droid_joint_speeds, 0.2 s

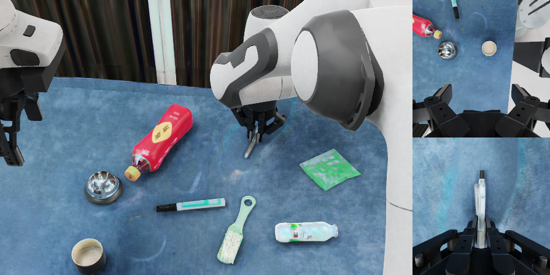R joints 8 42 6 -101 -7 142 -7, 641 -101 22, 0 0 -100, -35 -94 0, 10. L joints 1 -40 1 -153 0 112 45, 330 260 314, -1 0 -100, -100 -3 1, 85. Camera -114 -40 815, 68 5 -73, 7 -100 0

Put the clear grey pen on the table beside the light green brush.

[-0.02, -0.21, 0.03, -0.05, 0.02, -0.17, -0.02, 1.00, 0.00, 0.00, 0.00, 0.00, 0.00, 0.00, 0.00, 0.00]
